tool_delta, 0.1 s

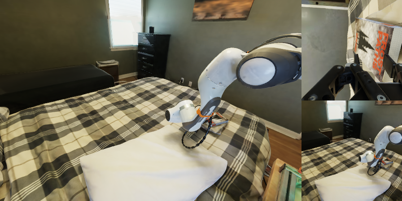R 433 526 675, 90 26 34, -23 96 -12, 44. Camera 710, 3 52 86, 100 -5 0

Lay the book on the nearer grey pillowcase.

R497469464496498501506
